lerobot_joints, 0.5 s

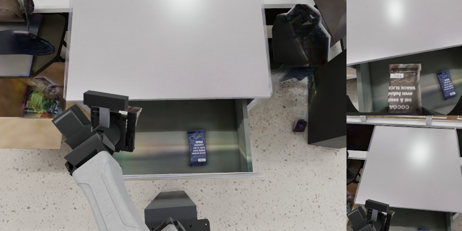R joints 33 85 50 -33 27 41, 271 117 43, 53 -20 -82, -25 -96 7, 54. Camera 147 -13 742, 23 -2 -97, -8 -100 0
{"j1.pos": 33.5, "j2.pos": 84.9, "j3.pos": 49.7, "j4.pos": -32.5, "j5.pos": 27.5, "j6.pos": 41.4, "grip.pos": 72}

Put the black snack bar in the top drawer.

{"j1.pos": 44.1, "j2.pos": 92.2, "j3.pos": 35.3, "j4.pos": -22.7, "j5.pos": 41.5, "j6.pos": 69.1, "grip.pos": 57}
